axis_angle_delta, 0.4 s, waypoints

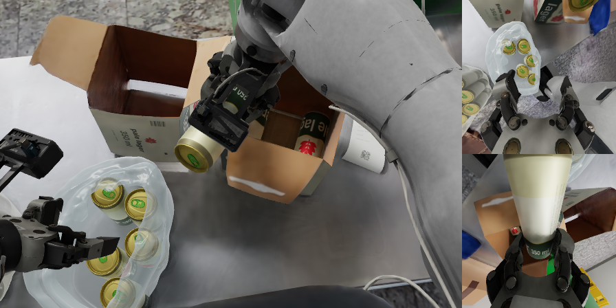R 479 -30 307, -10 28 -95, 63 76 16, 57. L 315 178 331, 24 -49 -84, -48 -81 34, 85. Camera 180 7 912, 35 -4 -94, -12 -99 0

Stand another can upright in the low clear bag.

right position: -4.9 7.3 -1.1; rotation: 0.72 0.34 -0.60 26.6; gripper: 3.2
left position: 0.0 0.0 0.0; gripper: 8.6
